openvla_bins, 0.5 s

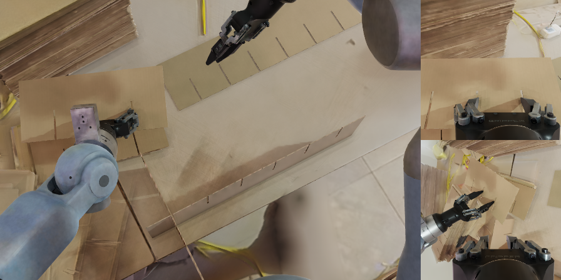R 9 -149 1055, -59 59 55, 53 -23 82, 31. L -202 -57 1184, -2 -37 93, 100 -10 -2, 74. Camera 1292, 0 -31 -95

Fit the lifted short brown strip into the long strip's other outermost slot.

128 128 128 128 128 128 80 156 136 115 169 159 178 155
